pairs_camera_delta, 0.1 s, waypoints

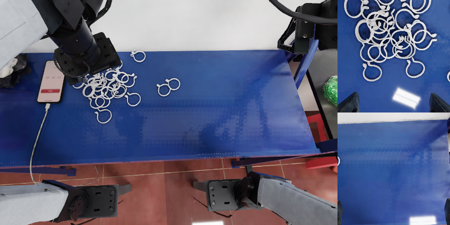R 257 -128 325, -5 -12 99, 100 -1 5, 98. L -175 -101 439, -12 15 98, 88 -44 18, 69. Camera 556, 3 -34 -94

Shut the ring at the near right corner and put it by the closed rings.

L: position x=+21 y=+7 z=+40 rotation rx=-2.7 ry=-1.9 rz=-9.6 grip=-1
